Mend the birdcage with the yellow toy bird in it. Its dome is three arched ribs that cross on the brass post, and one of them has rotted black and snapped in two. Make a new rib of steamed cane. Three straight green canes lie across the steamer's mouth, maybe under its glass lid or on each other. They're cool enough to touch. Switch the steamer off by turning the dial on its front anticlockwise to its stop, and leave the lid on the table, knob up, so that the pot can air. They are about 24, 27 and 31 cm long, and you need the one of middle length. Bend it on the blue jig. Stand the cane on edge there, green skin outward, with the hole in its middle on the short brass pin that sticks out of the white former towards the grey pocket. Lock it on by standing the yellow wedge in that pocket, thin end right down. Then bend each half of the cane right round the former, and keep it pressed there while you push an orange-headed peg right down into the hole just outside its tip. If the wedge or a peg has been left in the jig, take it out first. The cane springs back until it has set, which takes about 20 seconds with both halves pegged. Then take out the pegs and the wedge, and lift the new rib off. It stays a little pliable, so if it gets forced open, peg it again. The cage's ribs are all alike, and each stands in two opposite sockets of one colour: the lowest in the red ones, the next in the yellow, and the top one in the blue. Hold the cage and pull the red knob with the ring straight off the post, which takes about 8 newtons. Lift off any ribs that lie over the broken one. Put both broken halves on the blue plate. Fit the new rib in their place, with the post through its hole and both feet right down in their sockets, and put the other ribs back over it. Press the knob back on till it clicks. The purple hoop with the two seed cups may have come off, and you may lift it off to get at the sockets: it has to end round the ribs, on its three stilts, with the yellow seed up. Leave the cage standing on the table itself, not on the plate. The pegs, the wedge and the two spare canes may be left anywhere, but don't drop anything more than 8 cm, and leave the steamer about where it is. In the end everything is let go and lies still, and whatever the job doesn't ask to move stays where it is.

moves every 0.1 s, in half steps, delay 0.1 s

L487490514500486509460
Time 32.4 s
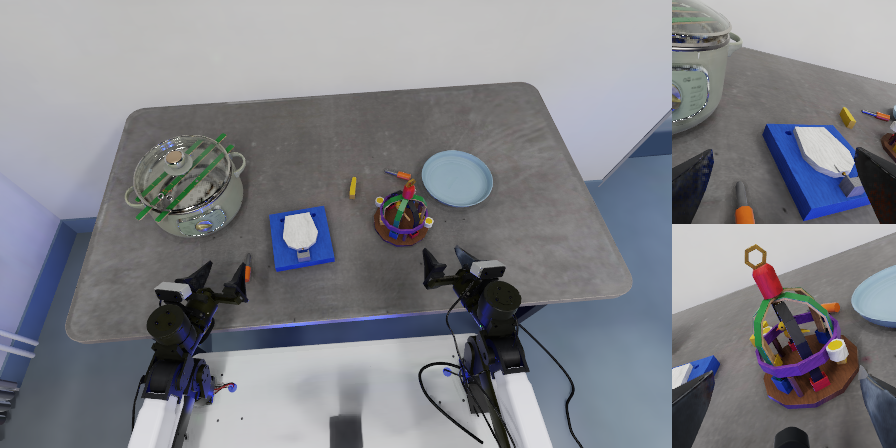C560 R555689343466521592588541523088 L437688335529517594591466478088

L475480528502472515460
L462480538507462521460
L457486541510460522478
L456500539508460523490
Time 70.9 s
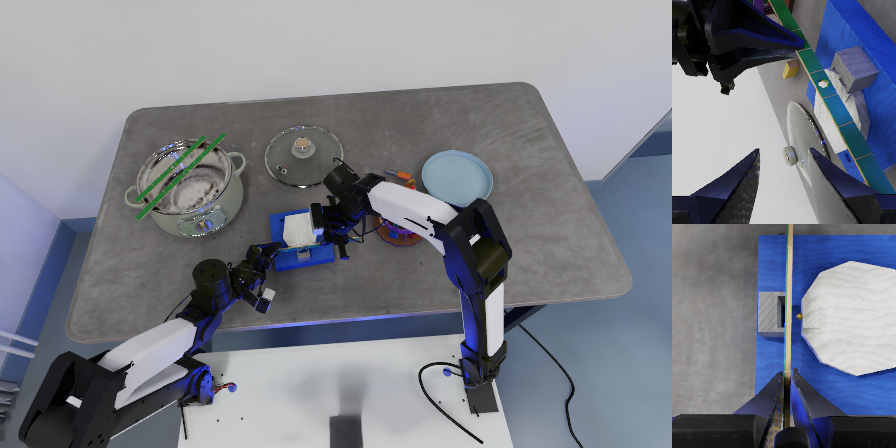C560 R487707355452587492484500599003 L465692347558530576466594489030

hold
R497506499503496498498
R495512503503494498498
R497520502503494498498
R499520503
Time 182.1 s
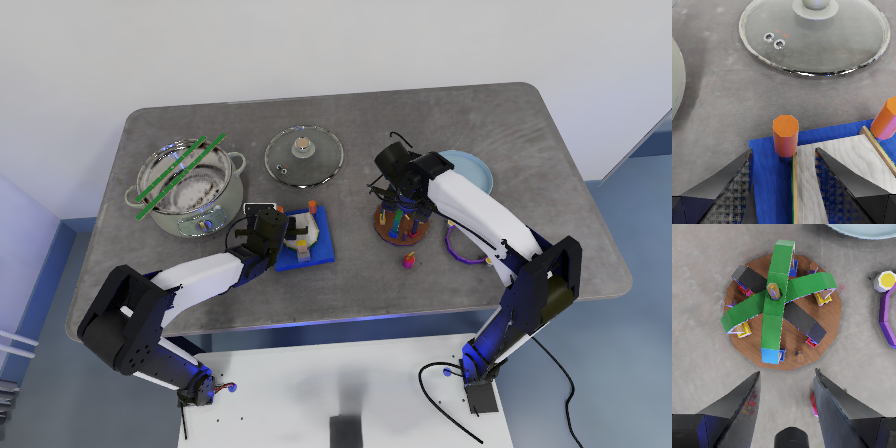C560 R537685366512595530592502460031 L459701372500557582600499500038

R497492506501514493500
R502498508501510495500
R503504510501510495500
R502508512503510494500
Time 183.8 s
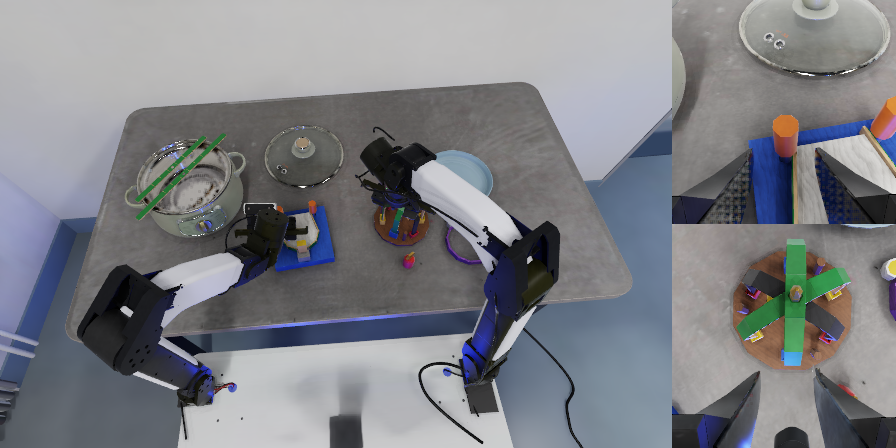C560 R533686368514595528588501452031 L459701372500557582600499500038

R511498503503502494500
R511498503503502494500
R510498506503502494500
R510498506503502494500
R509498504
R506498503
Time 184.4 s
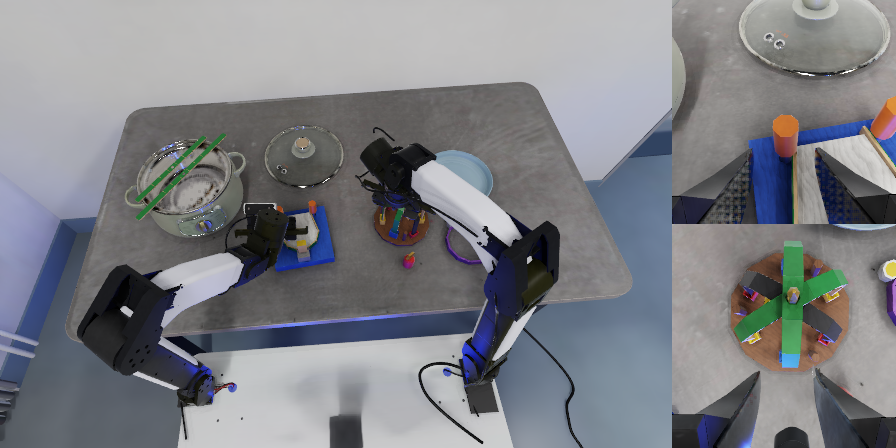C560 R534687368515595528588500452031 L459701372500557582600499500038

R506498503
R506498503
R506498503
R506498503
R505498501
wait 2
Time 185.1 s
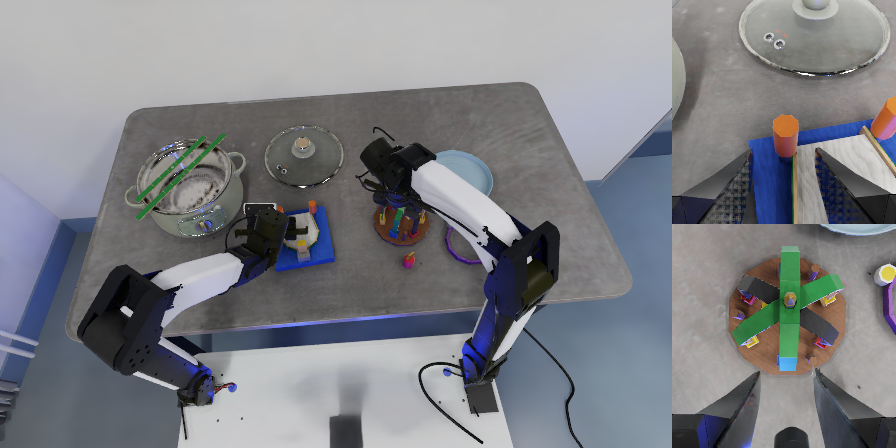C560 R535686368517594529587499451031 L459701372500557582600499500038

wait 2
R506520506 L501510518
R510538513 L501520534
R510548517 L504526544
R508546523 L507522544
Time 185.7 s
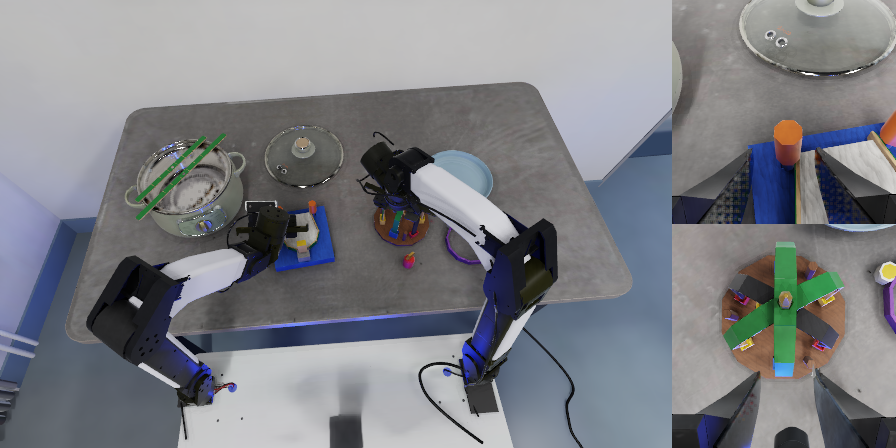C560 R536692369518594528587498450031 L459705376499558582600500501038

R502528515 L505512529
R498510508 L502502512
R496500505501500502469 L504498502502500499462
R497500502499500503469 L504498502502500499462
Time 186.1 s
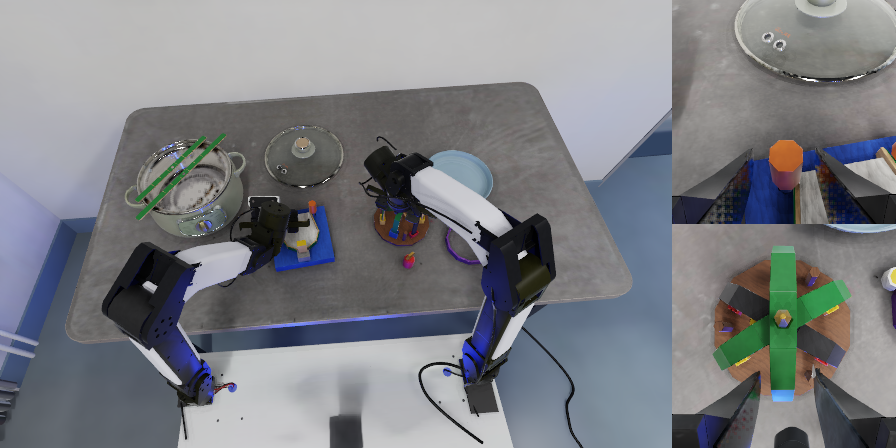C560 R537695371518594529587498450017 L459707380500558582600500501024

R498500501499500503484 L504498502500500500477
R498500501500498500488 L501498502500500500483
R498500501500498500488 L501498502502500499484
R498500501500500500488 L501498502502500499484
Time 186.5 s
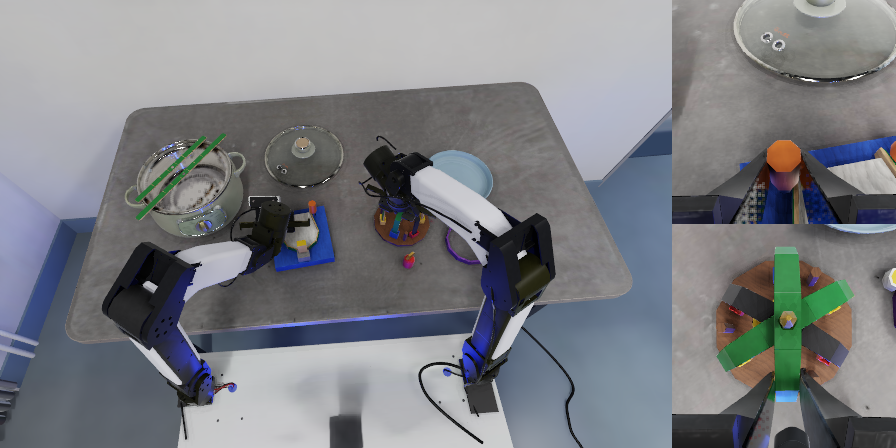C560 R537695371518594529587498450013 L460707380500558582600500500018

R500478500 L503478501
R500458500 L506458499
R499438498501498502490 L504442500
R498430497 L504440500
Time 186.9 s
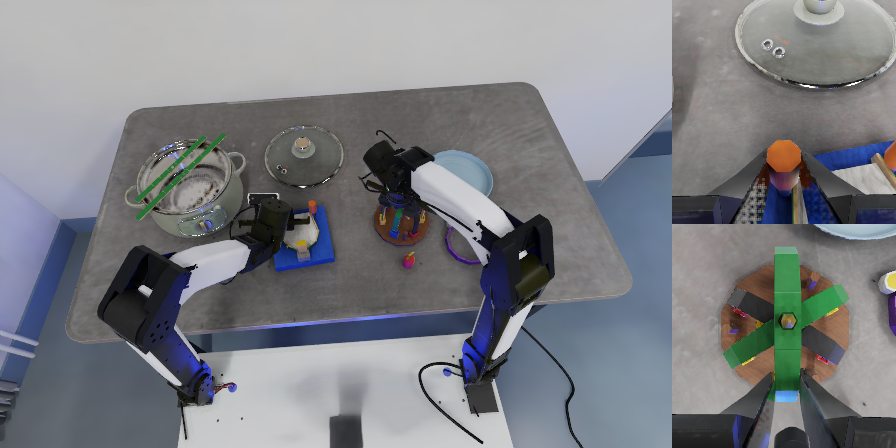C560 R537689371518594529587499450013 L460701380499557582600500501018

R489426504498492501490 L501454497497502499490
R483428510497486499490 L496466493493500499490
R482434513496482498490 L493474492490500499490
R489460504495486499490 L494482494493500499490
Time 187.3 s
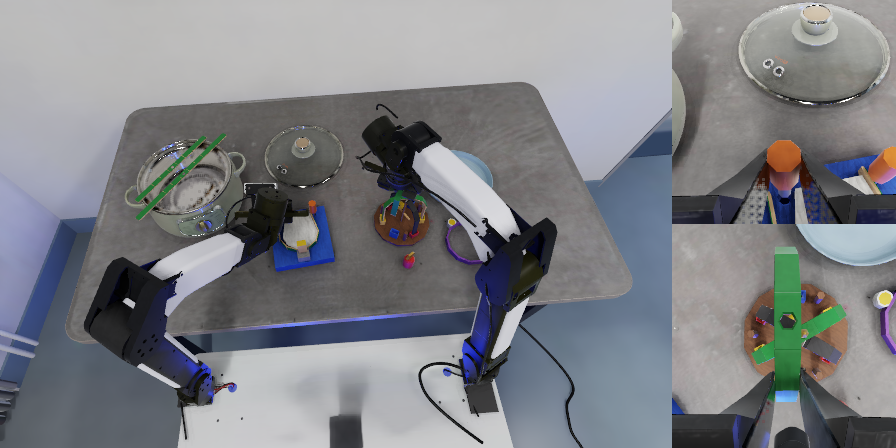C560 R534674375516594531589500455013 L459694379500560580600500500018

R478468515495480499490 L488486484483500498490
R463468528496472500490 L484488472468498497490
R469476522497476499490 L486490476476498498490
R464498525497472499490 L486502471471498498490
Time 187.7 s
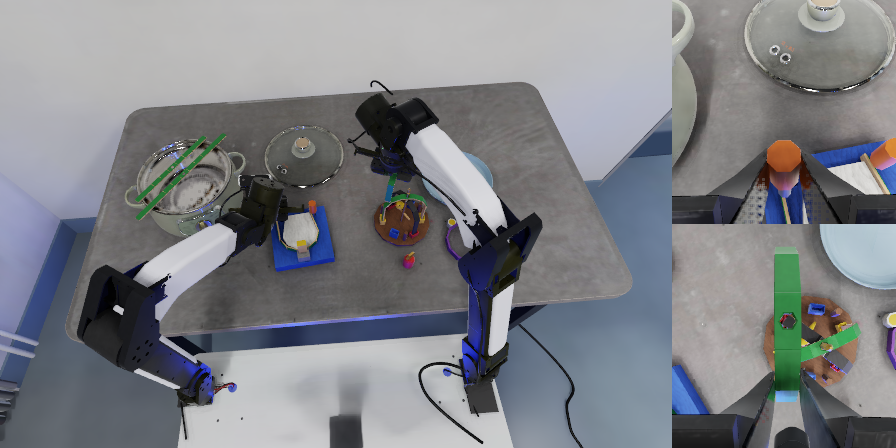C560 R529667379512594533594500466013 L457691376499570572600500501018

R453512538497466499490 L482508469467500498490
R459514533497470499490 L484504477474498499490
R461526532498472501490 L487514473472500500490
R457534538498470501490 L485516469467500498490
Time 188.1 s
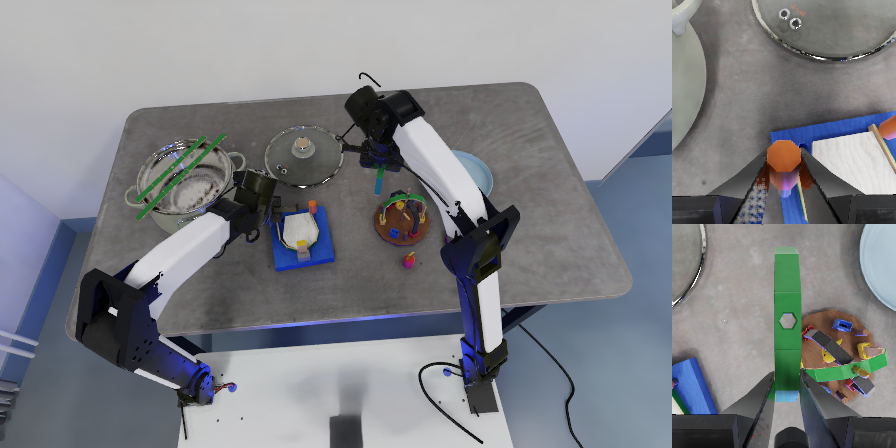C560 R523670385508594533598498482013 L454693372499581559600500502018

R460534534499472503490 L485512474473498497490
R468546529501476502490 L487514473474498499490
R471554530502480503490 L489514472471500498490
R470558533502482503490 L485514474471500498490
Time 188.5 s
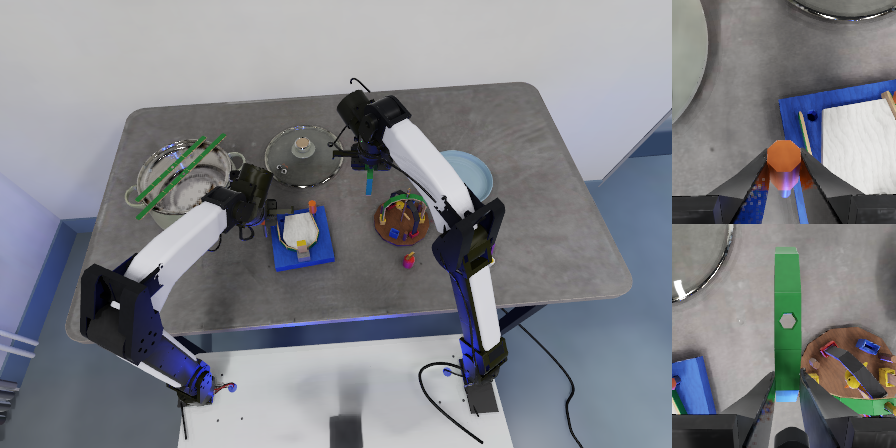C560 R517680390504594533600497496013 L452695367500590544600499502018

R473560529502482503490 L484516472469500499490
R475570526502484503490 L485518469469500499490
R474568524502486503490 L485518469469500499490
R480562521502490503490 L482522464465500499490
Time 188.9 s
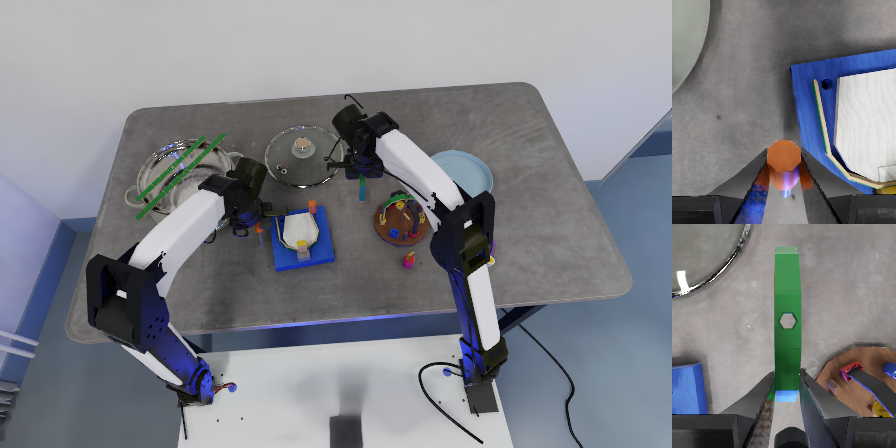C560 R513692394501595533600497505013 L449698363500596527600499504018

R486558515502492503490 L480528461461500499490
R492534509502496503490 L478538457458500499490
R493512508503496505490 L480542456458500499490
R492500507 L487528468471502498490
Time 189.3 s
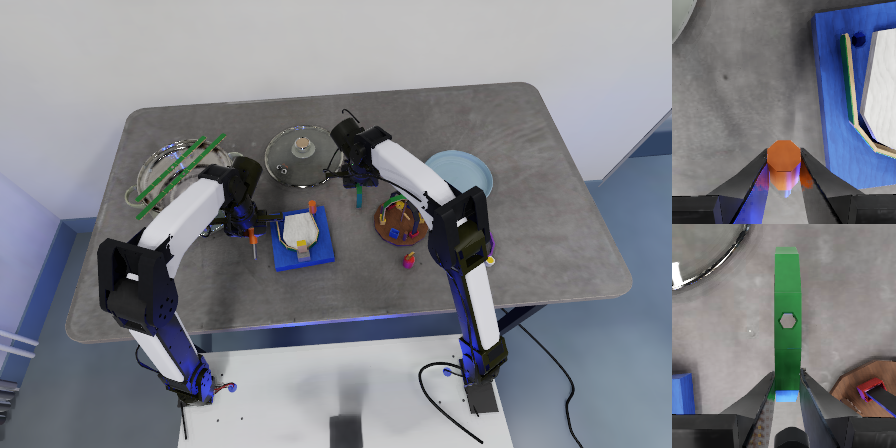C560 R512700395500594533600497507013 L445705357500600503600500506018

R494498506 L492524477478502498490
R495496503 L495524482483502498490
R495496503 L494528481483500498490
R495496503 L495520482486500499490
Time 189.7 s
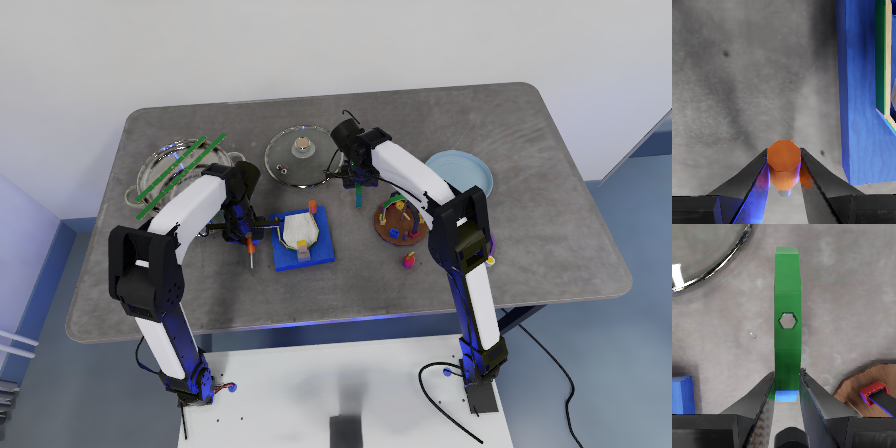C560 R512700395500594533600498508013 L443710354501600493600500505018

R495496503 L498518488491502500490
R495494503 L499518489493502499490
R495494503 L501516493
R497496502 L500516496
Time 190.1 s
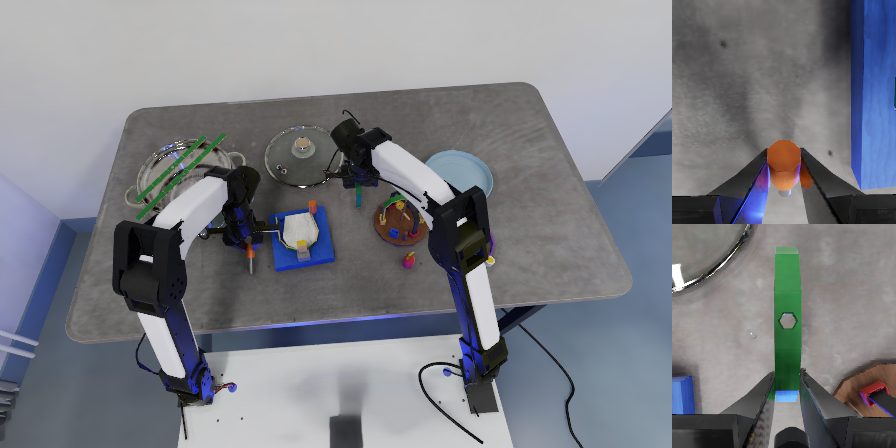C560 R512700395500594533600498508013 L442713353500599490600500505018

R497496502 L500516496
R495496503 L499516494
R495496503 L501510495
R495496503 L500504496
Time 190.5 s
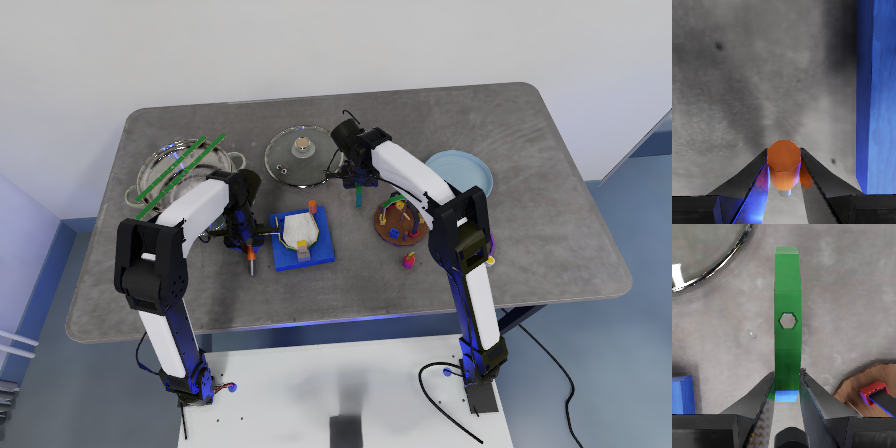C560 R512700395500594533600498508013 L442715353500599490600500505018

R495494503 L500502496
R495494503 L501502495
R497496502 L501502495
R497496502 L501500493
R497496502 L501500493
R495496503 L501500493
R495496503 L501500495
R495494503 L501500495
R495494503 L500500496
R495496503 L500500496
R497496502 L499500494
R497496502 L499500494
R497496502 L500500496
R497496502 L500500496
R497496502 L500500496
R497496502 L500500496
R497496502 L500500496
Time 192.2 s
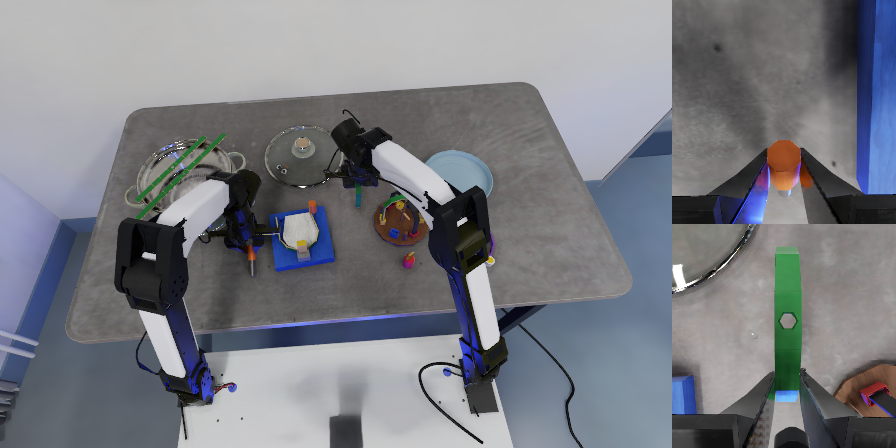C560 R512700395499594533600498508013 L442716353501599489600500505018

R497498502 L500500496
hold
hold
hold
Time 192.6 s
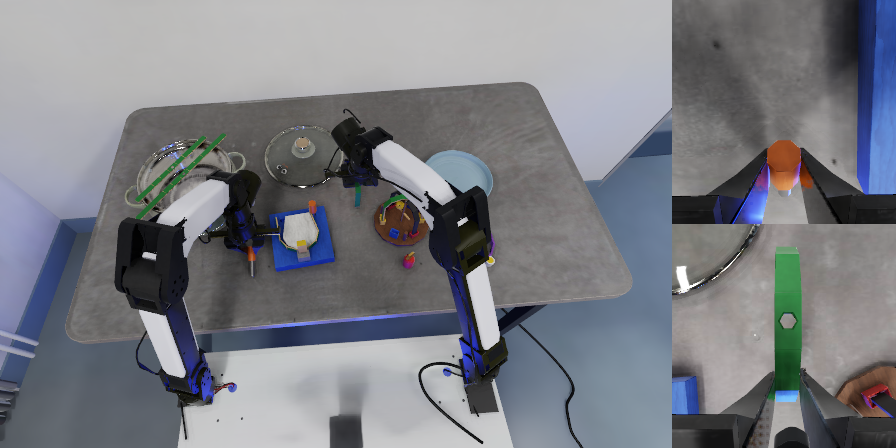C560 R511700396498594534600499508013 L442716353501599489600500505018

R500504500 L499498498500500500524
R501506502497500499490 L499498498500500500524
R501504502497500499524 L506472506502500499517
R502506499497500499524 L512442514504502500500
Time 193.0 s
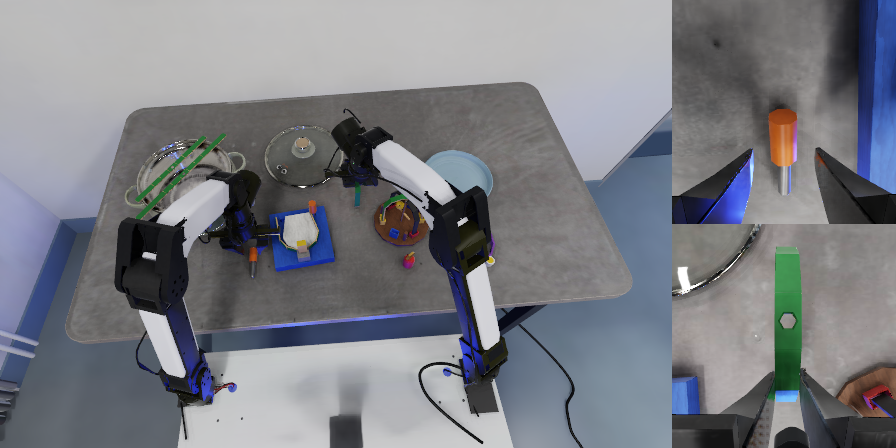C560 R511699396497594534600500508017 L442715353501599488600500505039

R502510496497500499518 L515440514
R504482486497498499496 L533456518507504501500
R506450478499494498494 L550472527512506500500
R507432473500492500500 L557478535516508500500
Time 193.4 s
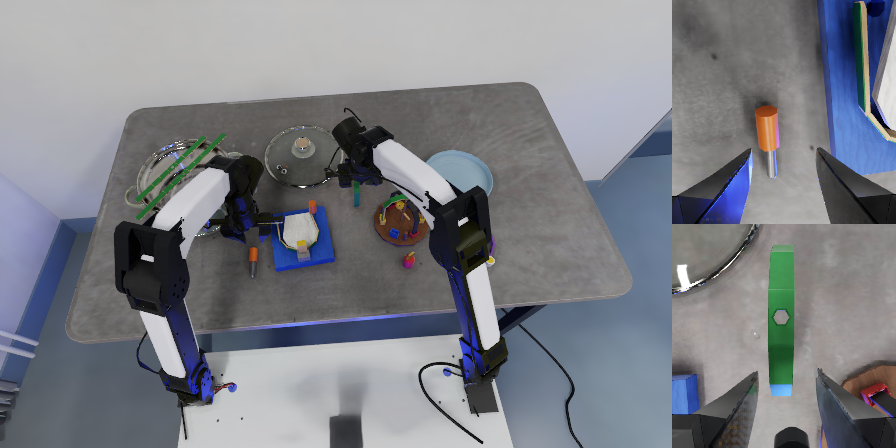C560 R512696395498594533600499509030 L449705358502600494600498501039

R518440478500486500500 L558480538519508501500
R527456482500478500500 L557480544519506501500
R531462485500474500500 L559482543519506501500
R534464490502472499500 L559484543519506501500
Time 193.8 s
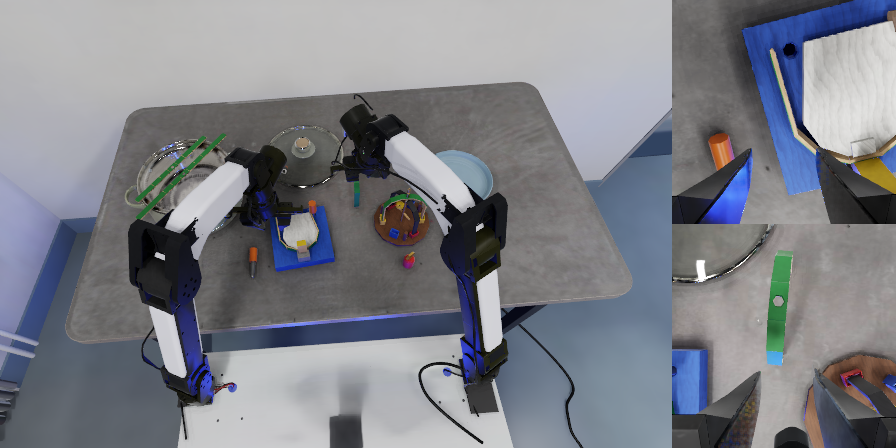C560 R516685392492594534598501521030 L460701364503600504600498495039

R530470488500468500500 L560482544522506502500
R527476487501468502500 L558482545521506500500
R526482485501468502500 L558480545521506500500
R528484489503468501500 L560480544521506500500
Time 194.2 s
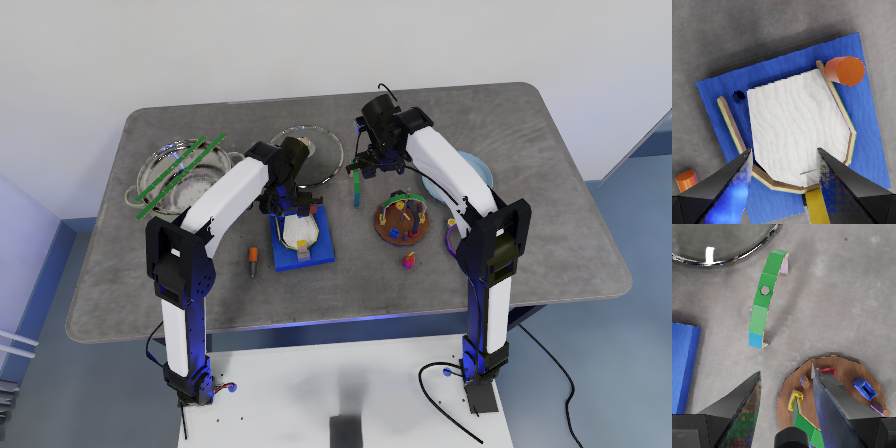C560 R522680390486593533593501538030 L471698372504599515599498489039

R525486491504468502500 L559482543521506500500
R528486489504462502500 L544500537516504500500
R534484487503456505500 L530516533513502502500
R538486485505454504500 L517516522508500502500
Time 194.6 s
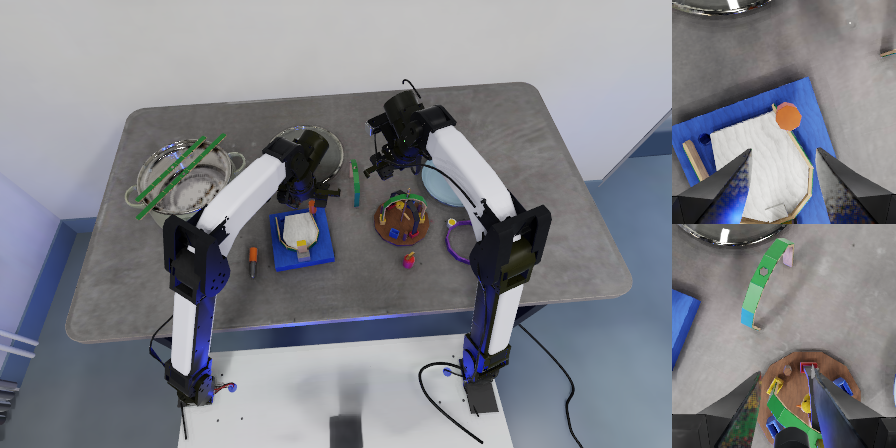C560 R528677388477592531582501557030 L480697378505597523599499485039

R540492482503452505500 L510506513
R537496481502452503500 L503498510
R534496478502450503500 L502498508
R537498479503450505500 L502498508
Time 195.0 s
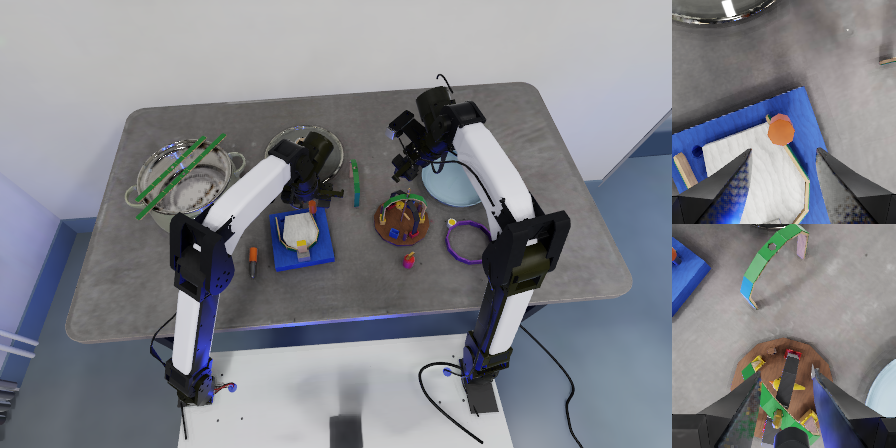C560 R537676386467591525563501577030 L481698379505597524599499484039

R538498478503450505500 L501498506
R538502478503450505500 L501498506
R536510477503450505500 L502498508
R536522477501450506500 L501498506
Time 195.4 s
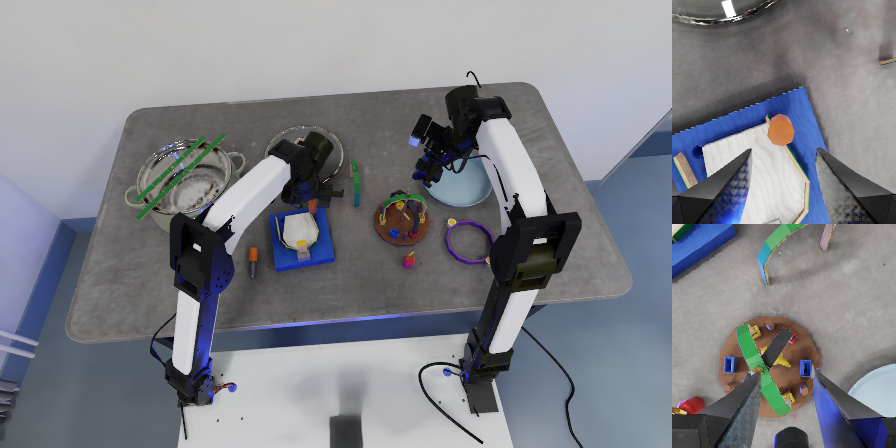C560 R546676384459590518539500592030 L481698379505597524599499484039

R536526477501452506500 L501498506
R529530479499456507500 L501498506
R520530482499464507500 L501498506
R512526484499472507500 L501498506
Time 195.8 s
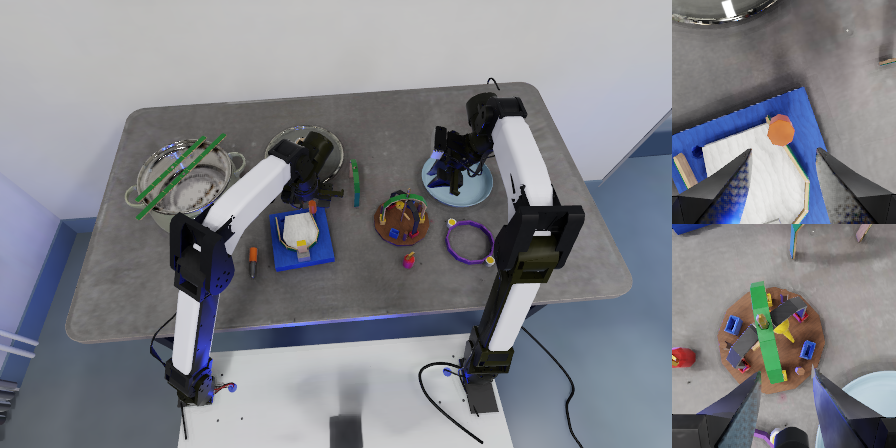C560 R553681381454589508514498599030 L481698379505597524599499484039

R508522486499478505500 L501498506
R503512489499486505500 L503498505
R497514490497492506500 L502498503
R493514492497494506500 L502500503
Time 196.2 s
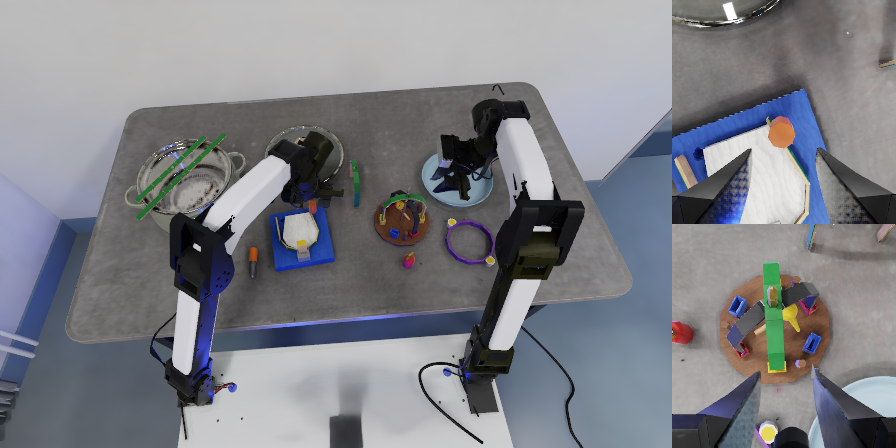C560 R555684380453588505504497600030 L481698379505597525599499484039

R492516493496494505500
R493516495496494505500
R492518493496494505500
R492516493496494505500
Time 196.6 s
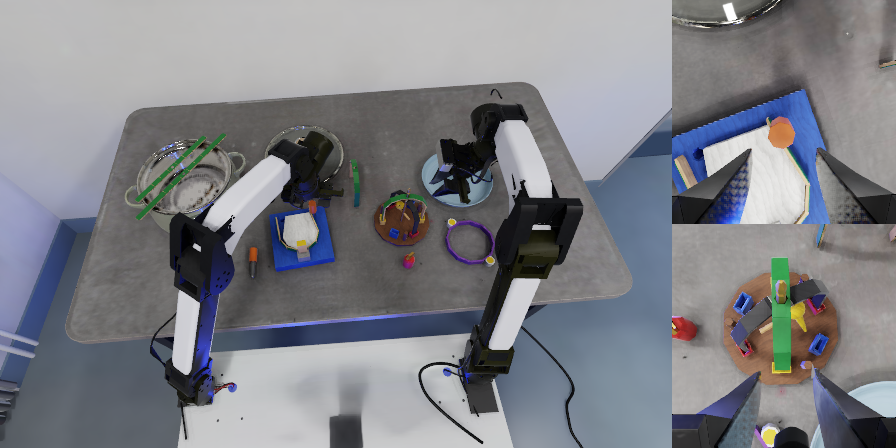C560 R555687380453588503501498600030 L481698379505597525599499484039

R493510495497496506500
R493504495497498506500
R493502495496500505500
R493500495
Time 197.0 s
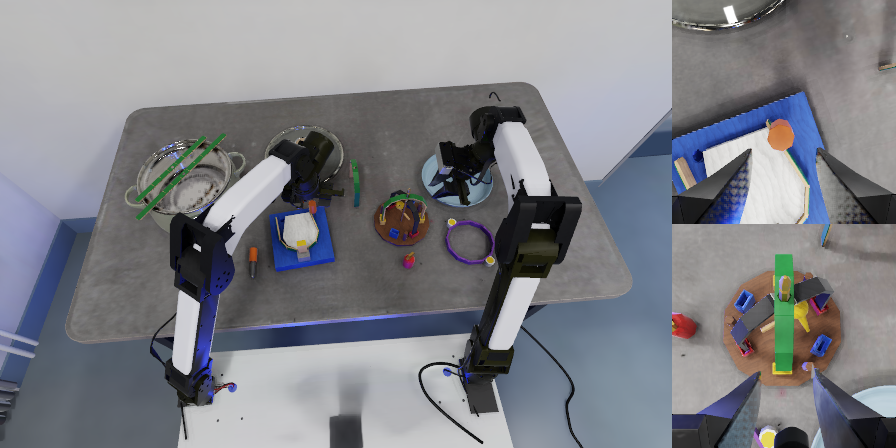C560 R555688380452588502499497600030 L481698379504596526599500485039

R493502495
R493502495
R494502494
R494502494
R494502494
R493502495
R493500495
R494500494
R494502494
R493502495
R493502495
R494500494
R495500496
R494500494
R493502495
R493502495
R494502494
R494502494
R493502495
R493502495
R494502494
R483518494 L499518505
R468536493496498505500 L497538511500498500500
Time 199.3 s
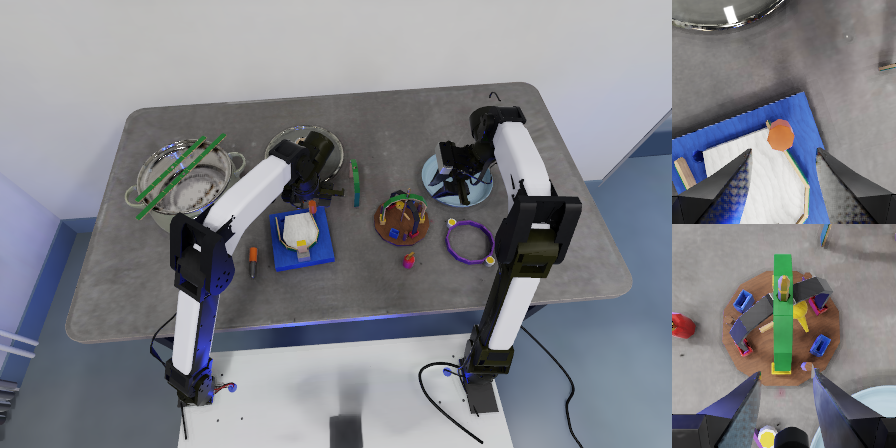C560 R555689380452588502499498600030 L481699380504596526599500485039

R463542496499496505500 L496550516
R461540497499498505500 L495550519499496498500
R474522499 L496528514
R485504497 L499510507
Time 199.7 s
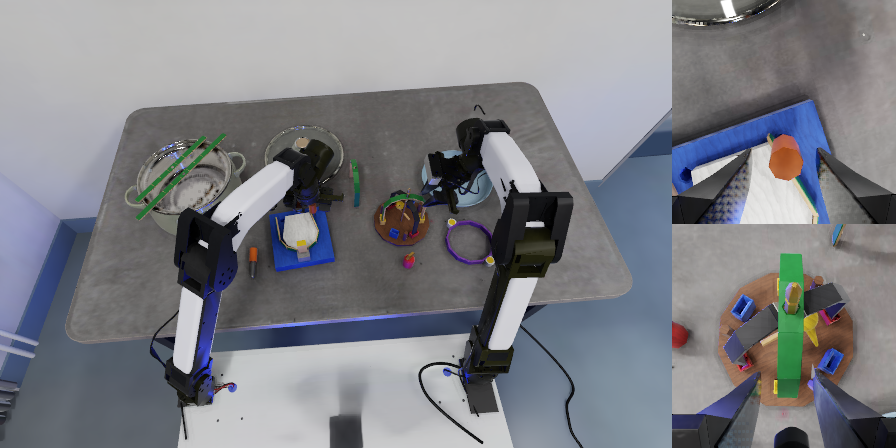C560 R549697379452588500496498600030 L480708382503597525599500486039

R491498496498500504470 L501498502502500499461
R493498495496500505470 L501498502502500499461
R494498494496502505484 L500498500499500498476
R493498495496502505488 L498498501500500500482
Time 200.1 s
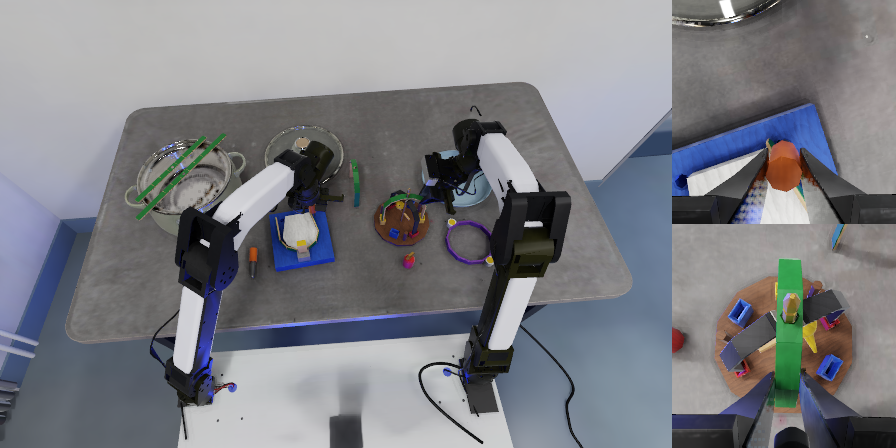C560 R549697379452588501496497600013 L481708382504597526599500486019

R493498495496500505488 L498498501500500500482
R493498495496500505488 L498496501500498500482
R493478492 L498476501
R493460492 L498456501
R494448494 L499444498
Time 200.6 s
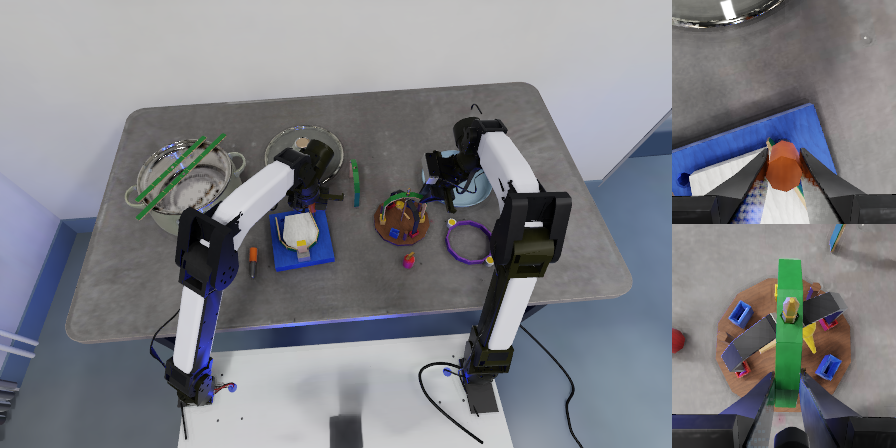C560 R549694380452588501496496600013 L481705382504597525599500486019

R496446493496502505490 L501442497500502500490
R491444500496510505490 L506442490506504499490
R488444511494518506490 L508444482510504497490
R484460528494530506490 L518444471524506493490
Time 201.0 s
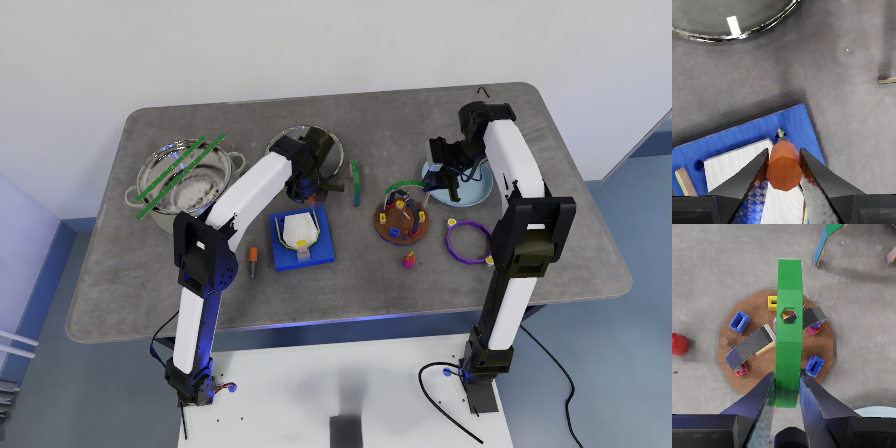C560 R549683383452588506501494600013 L482695381505596528599499485019

R482480538491538505490 L528442468535508489490
R480500546491542505490 L537456472543510487490
R482508554493544504490 L541470475544510484490
R484516557495544503490 L537484476545508486490
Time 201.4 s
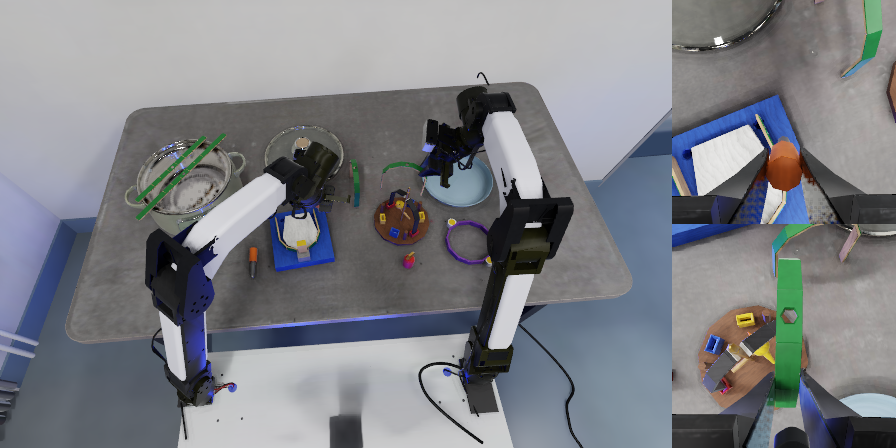C560 R547680391454587515525496597013 L487690373513587547598497479019

R486520556496544505490 L537486476547508485490
R486522556496544505490 L540488477546508483490
R487526558496544505490 L540490477546508483490
R485534559498544504490 L540494477547510482490
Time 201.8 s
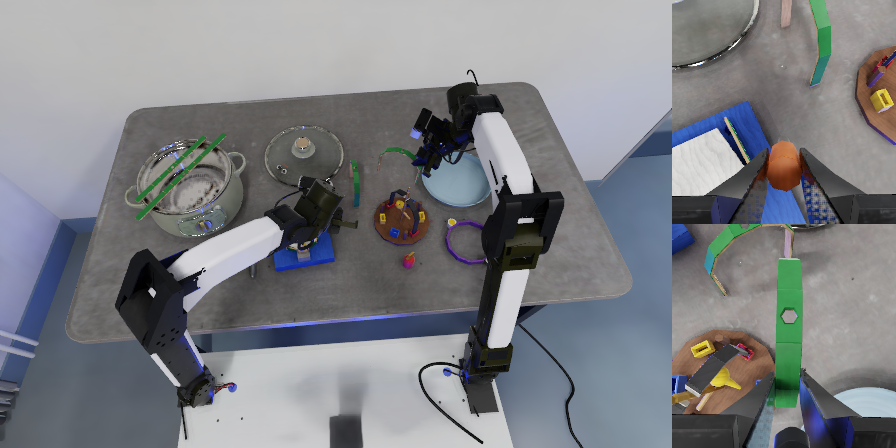C560 R545684401458587526549497587013 L494692366522572566596496472019

R485538559498544504490 L539496476548510484490
R487548554498542504490 L539500476548510484490
R488558548498538504490 L541502475547508482490
R491558533497524502490 L537516476545508481490
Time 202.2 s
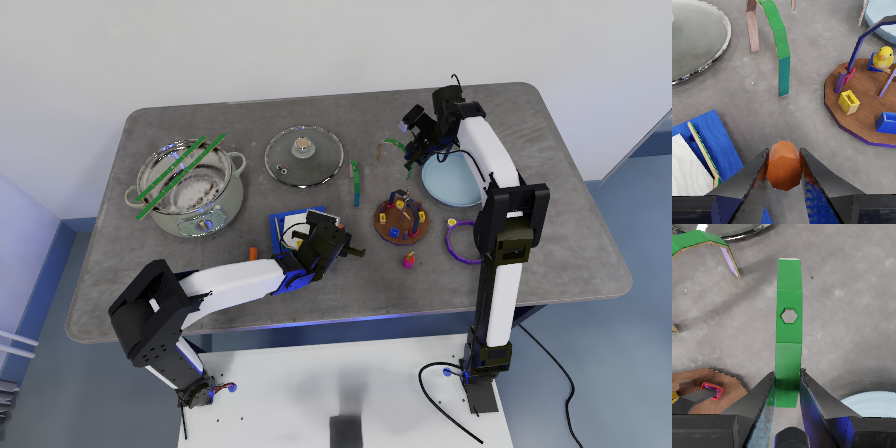C560 R543692411466587536569498572013 L500697359532551580594498465019

R495550519499512503490 L535528476541508483490
R498534508499506503490 L525516483533506486490
R496518505 L522508490527504487490
R496506505 L518510495522502490490
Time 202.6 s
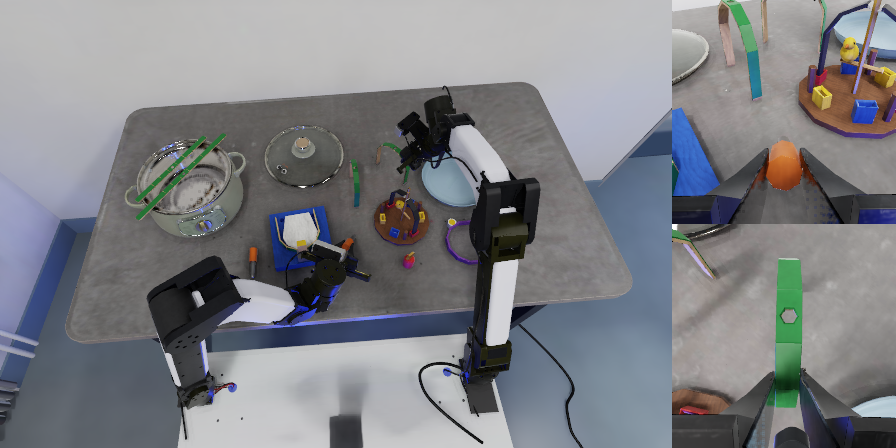C560 R543699413468587537573498569013 L505705355538532587592499460019

R498506501 L514518492517504493490
R497506499 L510512494515504494490
R497506499 L507502496513502495490
R496506500 L505502497507500496490
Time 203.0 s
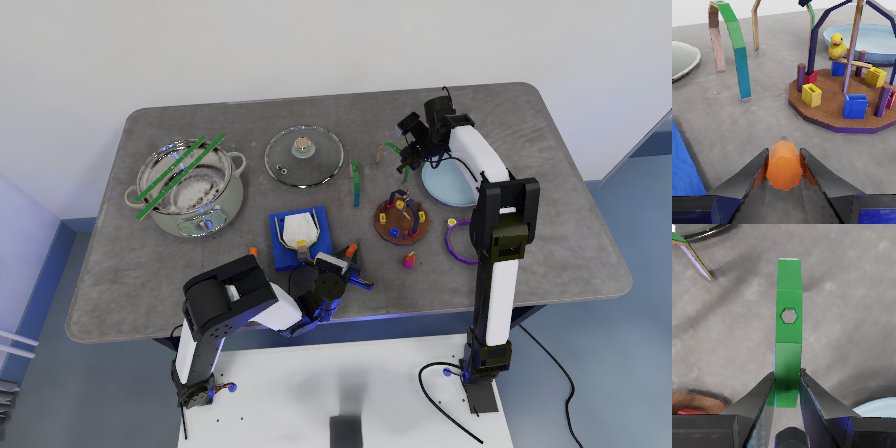C560 R543699413468587537573498568013 L507710353540525588591500459019

R497504502 L503504501
R497504502 L501508502
R497506499 L501508502
R497508499 L503508501503502498490
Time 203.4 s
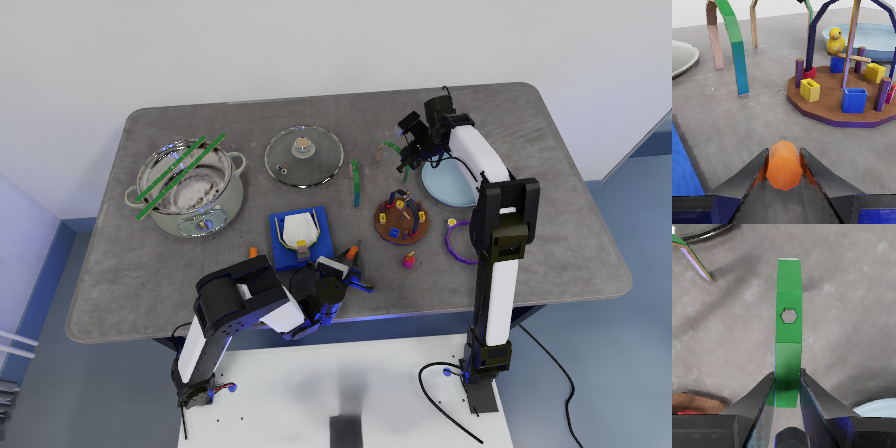C560 R543699413468587538573498568013 L507713353540524588591500459019

R497506499 L503508501
R497504499
R497504499 L503496501
R497506499 L501492502
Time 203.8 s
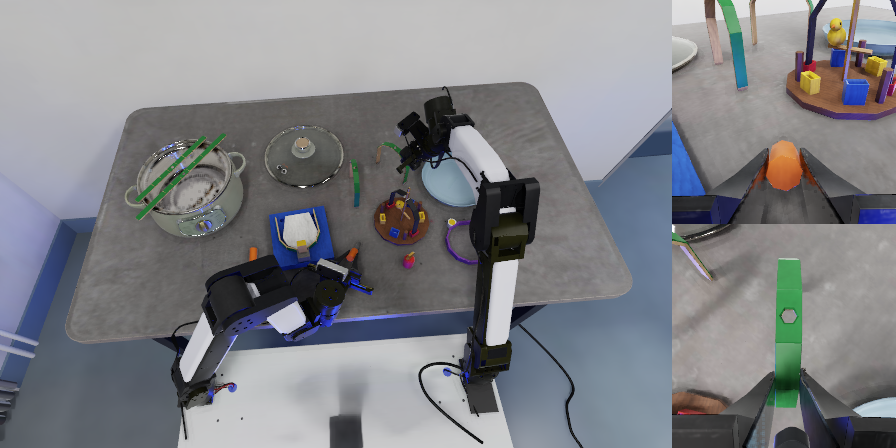C560 R543699413468587537573498568013 L507714353540523589591500459019

R497504499 L501494502
R497504499 L501494502
R497504499 L503494501
R497504499 L503494501
R496504500 L501494502
R498504501 L500494500
R498504501 L500494500
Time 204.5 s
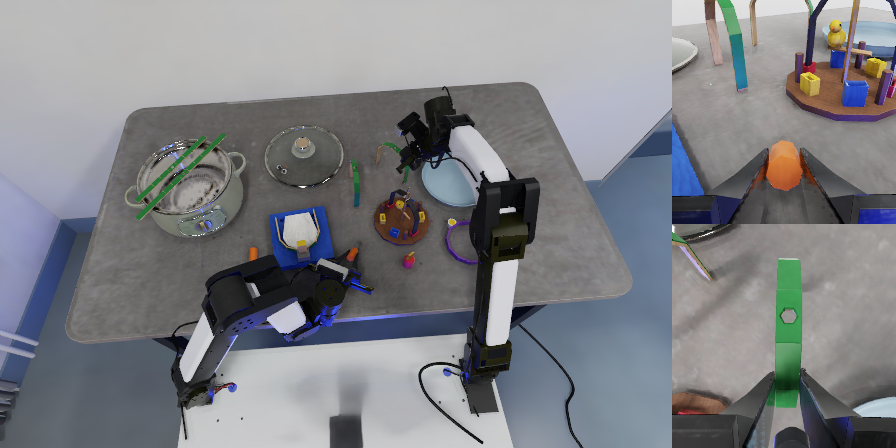C560 R543699413468587538573498568013 L507714353540523589591500459019

R497504499 L501494502
R497504499 L503494501
R497504499 L503494501
L503494501
L501494502
L501494502
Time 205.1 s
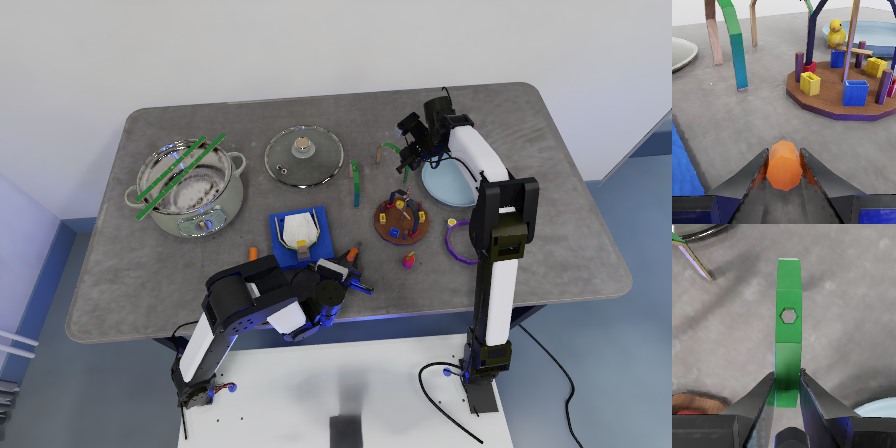C560 R542699413467587537573499568013 L507714353540523589591500459019

L503494501
L503494501
L503494501
L500496500
L500496500
L501494502
L503494501
L503496501
L500496500
L500496500
L500496500
L503494501
L503494501
R499504498 L503496501502500499522
R499506498498500497490 L502496499501500497522
R498506501 L486488476499498498516
